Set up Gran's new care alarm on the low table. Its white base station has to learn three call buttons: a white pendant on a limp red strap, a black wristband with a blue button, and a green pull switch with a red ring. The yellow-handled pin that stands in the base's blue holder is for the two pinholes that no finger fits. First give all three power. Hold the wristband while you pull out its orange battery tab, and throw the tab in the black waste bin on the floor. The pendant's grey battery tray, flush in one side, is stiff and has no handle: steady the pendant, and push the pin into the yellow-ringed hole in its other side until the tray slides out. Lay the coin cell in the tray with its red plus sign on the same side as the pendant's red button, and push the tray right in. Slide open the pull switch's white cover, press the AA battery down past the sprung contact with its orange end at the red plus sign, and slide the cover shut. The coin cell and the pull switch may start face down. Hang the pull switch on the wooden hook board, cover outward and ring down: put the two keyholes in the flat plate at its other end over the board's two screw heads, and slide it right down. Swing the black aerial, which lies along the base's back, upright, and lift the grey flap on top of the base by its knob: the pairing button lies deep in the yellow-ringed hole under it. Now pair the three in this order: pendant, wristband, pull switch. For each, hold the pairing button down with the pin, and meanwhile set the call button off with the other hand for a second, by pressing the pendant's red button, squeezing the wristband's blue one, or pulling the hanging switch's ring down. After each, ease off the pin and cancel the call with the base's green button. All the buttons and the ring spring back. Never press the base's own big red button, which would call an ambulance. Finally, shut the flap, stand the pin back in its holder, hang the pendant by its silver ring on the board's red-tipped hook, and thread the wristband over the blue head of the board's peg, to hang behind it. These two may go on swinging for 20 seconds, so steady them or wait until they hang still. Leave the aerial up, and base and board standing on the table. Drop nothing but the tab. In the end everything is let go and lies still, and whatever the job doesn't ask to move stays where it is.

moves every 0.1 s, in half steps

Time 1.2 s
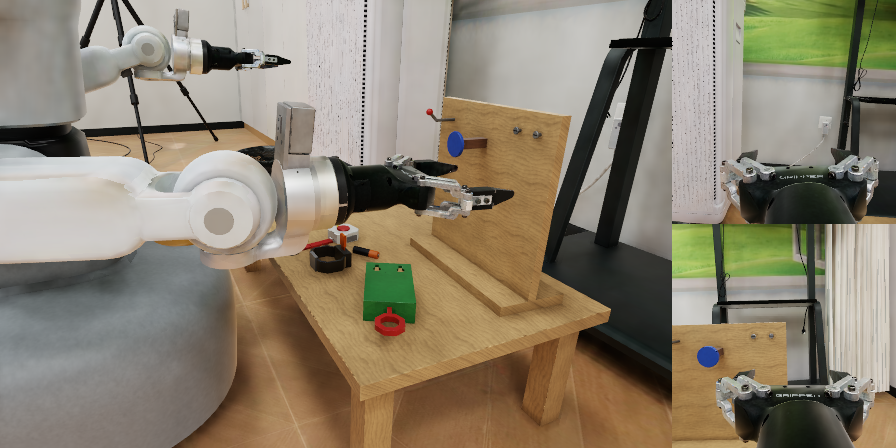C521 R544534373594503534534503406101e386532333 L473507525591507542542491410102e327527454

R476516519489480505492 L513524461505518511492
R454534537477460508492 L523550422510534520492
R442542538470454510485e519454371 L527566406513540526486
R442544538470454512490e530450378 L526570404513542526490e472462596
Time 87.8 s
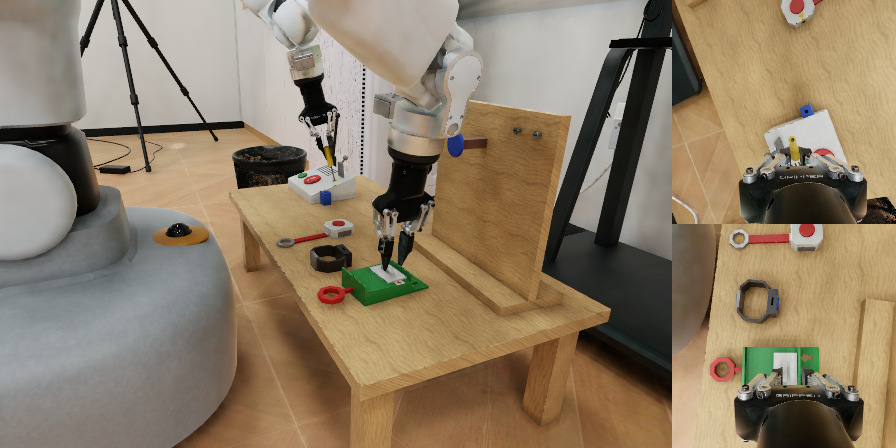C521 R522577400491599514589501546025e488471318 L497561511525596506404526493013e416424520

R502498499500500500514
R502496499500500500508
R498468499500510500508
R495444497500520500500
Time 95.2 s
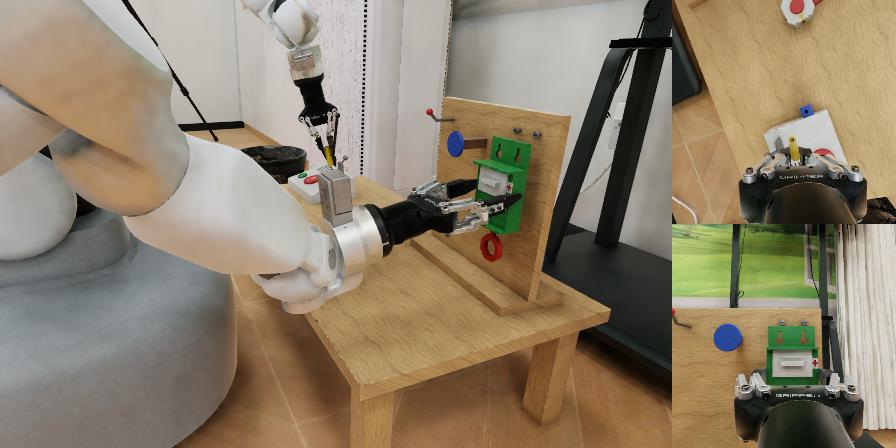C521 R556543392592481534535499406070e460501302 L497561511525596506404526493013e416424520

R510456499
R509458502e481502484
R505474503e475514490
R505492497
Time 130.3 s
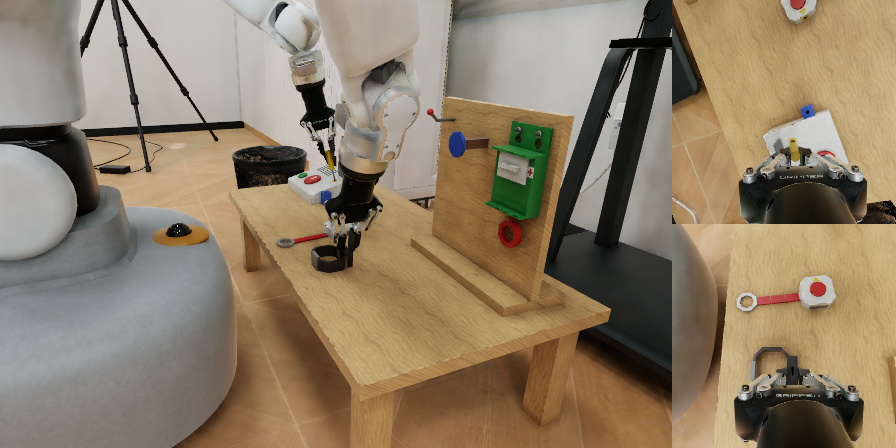C521 R504582420487594530592501538016e497445341 L498564511526596507404526493013e410437527

R499502498500500500517
R499500498500500500513
R501496504
R501496504
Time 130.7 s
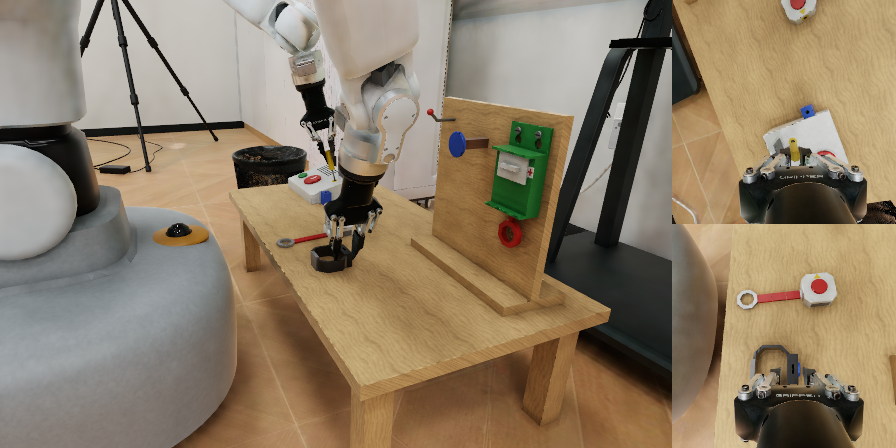C521 R504583419487595530592501538030e497445340 L498564511526596507404526493013e410437527

R501498502
hold
R501466502 L498500501
R502436501500502500500 L498494501
R522438488513522494500 L498490499
R536460474524538489500 L495486497
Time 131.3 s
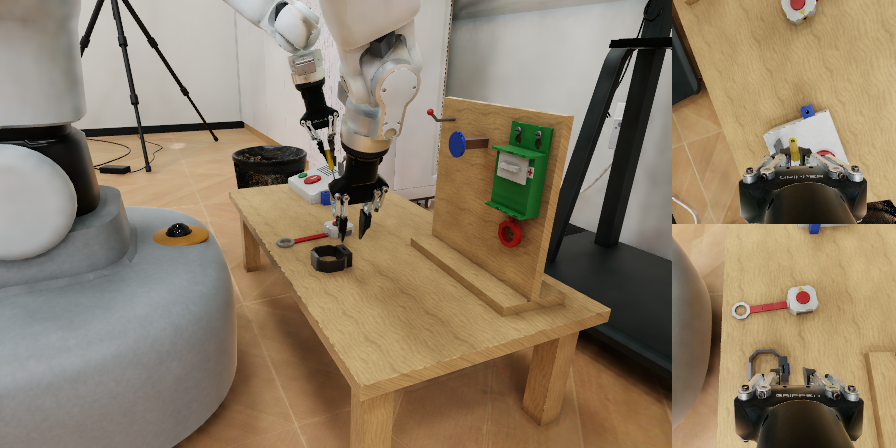C521 R508573418494593536596495528030e494441331 L498563511526596507404526493013e410437528

R537480453528548490493 L493474496
R536482457530550490493e447540369 L491462496
R535484453530552490491e441546379 L477454508
R536484457532552489495 L463454518
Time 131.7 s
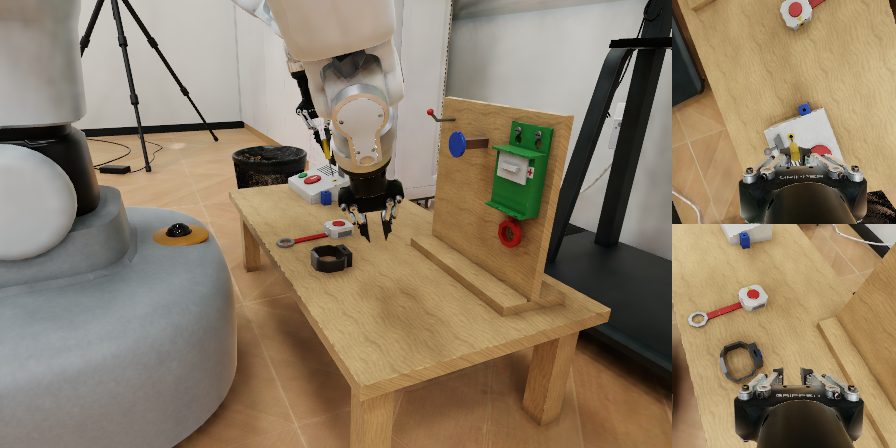C521 R518569409520582553598483490022e485447307 L495556512526596507404526493013e405433529

R536484457532550489493 L438476547
R536486455530552490495 L422498566
R538488455530552490493 L409512580e396514536
R536488455530550490495 L413512577e394520530
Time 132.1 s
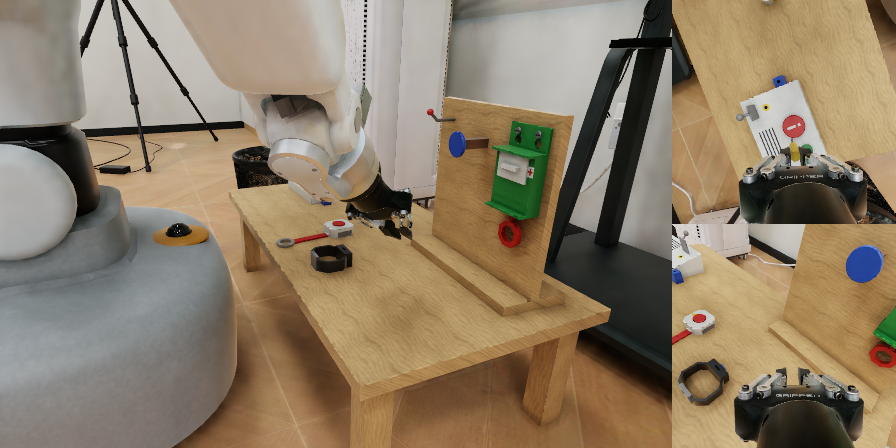C521 R526566403545568558587481455015e477453296 L482555524526596508404526494013e390432535

R537490453530550490494e475542476 L447524551
R538490455530550490500e484546488 L478538527
R538492455530552490489 L496532509
R538492455530552490492 L495522505
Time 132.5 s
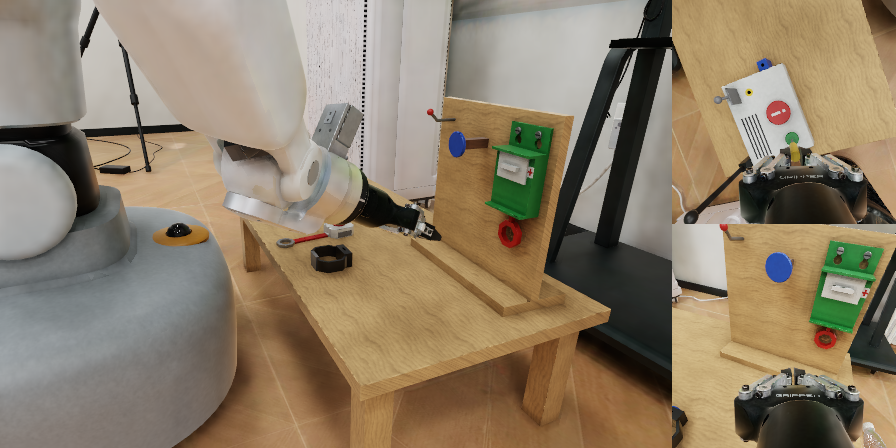C521 R537561392574547547558489419002e474462294 L475561531526596507404526493013e384436537

R538494463528546490500 L502512501
R544494463526544489500 L504512501
R554498486517528493500e505546519 L502508499
R558504509508512498500e502536514 L500504500
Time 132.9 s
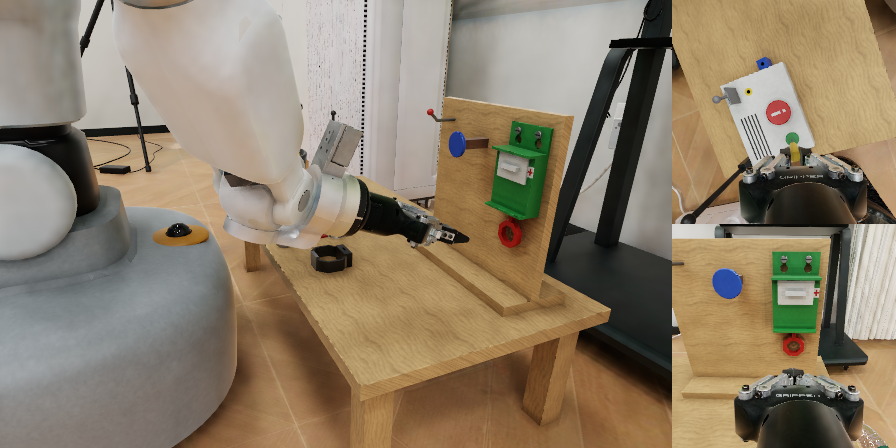C521 R547560388587536534536500407000e476469299 L476562532526596507404526493013e385436537

R543500507502506499500 L500504500
R516502504 L500504500
L500504500
L500504500
